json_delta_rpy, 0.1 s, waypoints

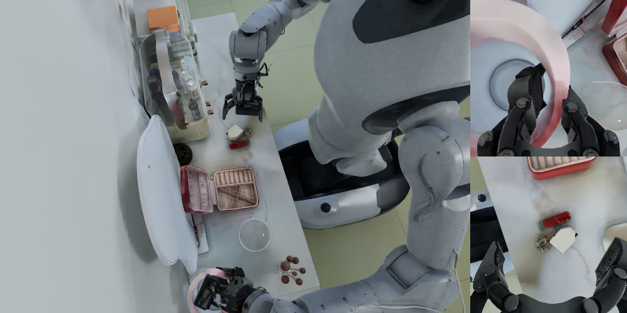R 279 -88 134, 19 58 -79, 95 -31 0, 121. L 458 355 144, 49 -52 -70, -61 -78 15, 10. Camera 401 309 961, -8 -32 -94, -97 24 0

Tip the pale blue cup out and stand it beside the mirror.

{"right": {"position": {"x": 0.5, "y": 0.2, "z": 0.4}, "rotation": {"roll": 0.3, "pitch": 0.1, "yaw": -0.5}}, "left": {"position": {"x": 1.7, "y": 1.0, "z": -13.2}, "rotation": {"roll": 0.3, "pitch": 0.1, "yaw": 0.3}, "grip": 0.00}}
